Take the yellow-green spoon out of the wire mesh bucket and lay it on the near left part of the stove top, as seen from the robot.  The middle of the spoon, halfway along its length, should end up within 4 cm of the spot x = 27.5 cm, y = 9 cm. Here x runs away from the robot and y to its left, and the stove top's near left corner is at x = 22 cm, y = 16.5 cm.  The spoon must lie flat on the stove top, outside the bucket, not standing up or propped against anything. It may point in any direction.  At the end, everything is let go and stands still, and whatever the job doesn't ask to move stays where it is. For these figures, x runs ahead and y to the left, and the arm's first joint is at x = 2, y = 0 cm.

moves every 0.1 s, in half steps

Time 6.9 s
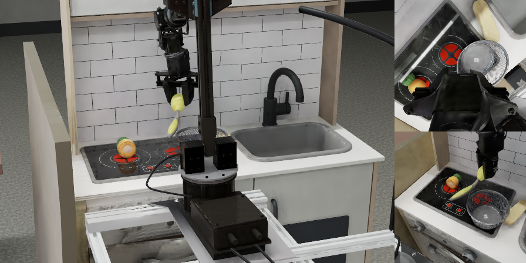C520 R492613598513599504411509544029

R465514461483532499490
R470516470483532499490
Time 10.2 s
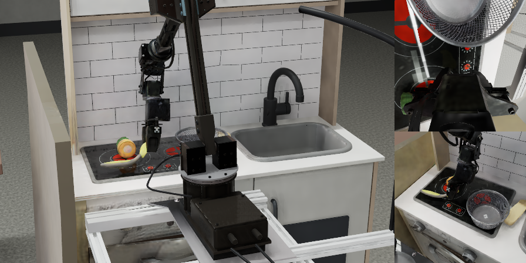C520 R476634584499593464472535589029

R500512497
R502508496
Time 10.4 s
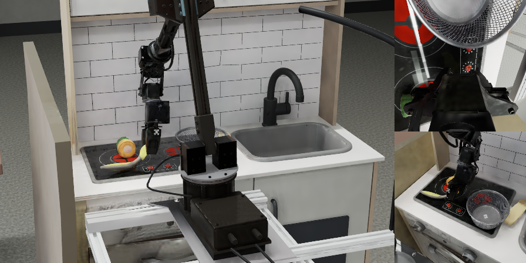C520 R476635583499593464472535589029

R501504499
hold
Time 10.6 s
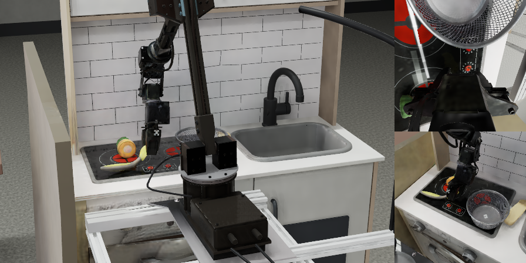C520 R476635583500593464472535589029

hold
hold
R501500499499500501517
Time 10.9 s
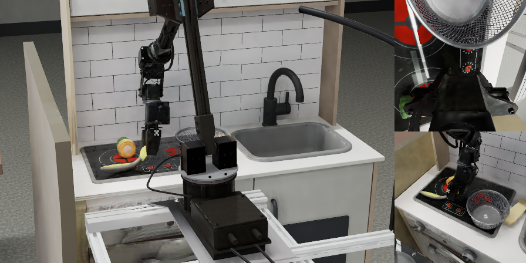C520 R476635583500593463472535589030

R501500499499500501517
R501500499500500500514
